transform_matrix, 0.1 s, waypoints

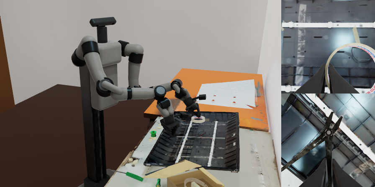R 539 23 96, 9 21 -97, 92 -38 0, 9. L 525 329 104, 56 26 -79, 43 -91 0, 5. Base. Camera 1310 -1122 839, -62 71 -34, 75 66 0
right matrix: 0.372 0.924 0.087 0.539 0.900 -0.382 0.212 0.023 0.229 -0.001 -0.973 0.096; gripper: 0.009
left matrix: 0.712 0.425 0.558 0.525 0.337 -0.905 0.260 0.329 0.616 0.003 -0.788 0.104; gripper: 0.005
base: 0.000 0.000 0.000

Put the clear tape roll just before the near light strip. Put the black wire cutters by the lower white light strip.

right matrix: 0.383 0.919 0.094 0.539 0.895 -0.395 0.208 0.023 0.228 0.004 -0.974 0.096; gripper: 0.000
left matrix: 0.718 0.426 0.551 0.524 0.334 -0.904 0.265 0.329 0.611 -0.006 -0.792 0.104; gripper: 0.000
base: 0.004 -0.002 -0.001
